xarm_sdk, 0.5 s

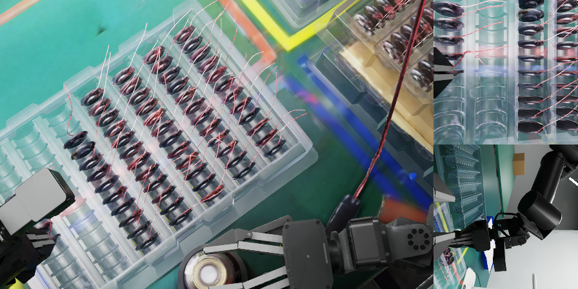R 222 5 177, 50 87 -4, 87 -50 0, 36. L 395 171 46, 0 -26 -96, -100 0 0, 3. Camera 187 32 884, 21 -15 -97, -60 -80 0
right.set_servo_cartesian([222.1, 4.6, 176.5, -179.6, -87.7, 59.8])
right.set_gripper_position(291)
left.set_servo_cartesian([394.8, 171.1, 45.7, -179.9, -15.2, -90.1])
left.set_gripper_position(26)

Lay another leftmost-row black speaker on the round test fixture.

right.set_gripper_position(299)
left.set_servo_cartesian([383.3, 163.2, 91.4, -187.6, -17.8, -85.0])
left.set_gripper_position(0)
